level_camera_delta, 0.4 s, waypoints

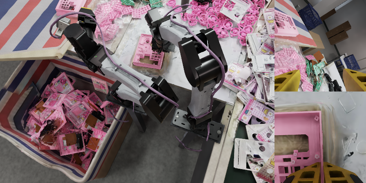R 34 803 529, 9 95 28, 97 -1 -25, 2. L -278 587 552, -20 10 97, 47 -87 19, 55. Camera 863, -11 92 37, 99 12 0

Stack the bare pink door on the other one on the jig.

R499496503503499501498 L500500500500500500501
